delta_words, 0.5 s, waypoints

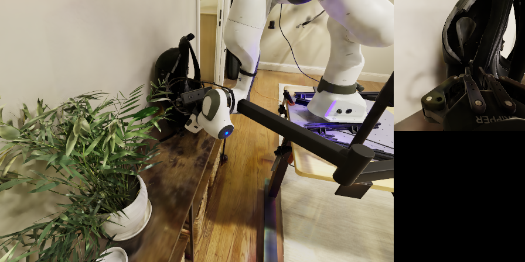R -73 461 844, -52 6 85, 86 0 52, 21. Camera 656, 0 62 79, 100 0 0

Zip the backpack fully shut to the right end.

R left 11 down 6 away 17 tipnear 1 tipright 1 open 1
